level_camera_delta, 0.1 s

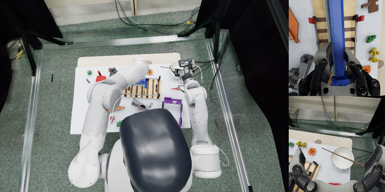R 218 978 560, -22 24 94, 97 -1 23, 126. L -127 1103 500, -43 90 12, 8 -10 99, 21. Camera 1235, 0 94 34, 100 0 0

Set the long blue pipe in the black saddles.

L498513501500501500479
